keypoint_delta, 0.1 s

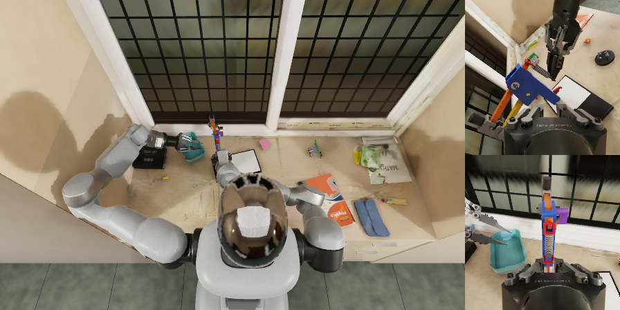R -86 1086 657, -17 61 77, 98 1 21, 16. L -174 1069 680, 85 50 15, -23 61 -76, 22. Camera 1309, -2 86 50, 100 2 0

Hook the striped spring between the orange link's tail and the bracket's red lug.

R501508499515500503483499496 L500500500499503497501497503
